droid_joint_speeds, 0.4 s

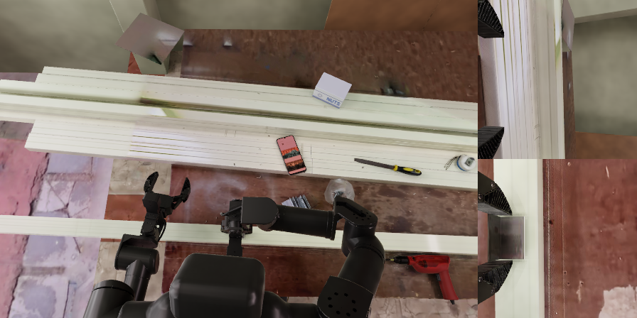R joints -54 -32 91 -109 42 -7 80, 280 -27 65, 0 0 -100, 4 100 0, 57. L joints 20 12 -3 -108 9 8 -4, 472 210 130, 95 -19 -26, -19 -98 1, 105. Camera 68 -34 1298, 37 0 -93, 1 -100 0

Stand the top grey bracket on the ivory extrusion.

[0.00, 0.00, 0.00, 0.00, 0.00, 0.00, 0.00, 0.80, 0.00, 0.00, 0.00, 0.00, 0.00, 0.00, 0.00, 0.00]
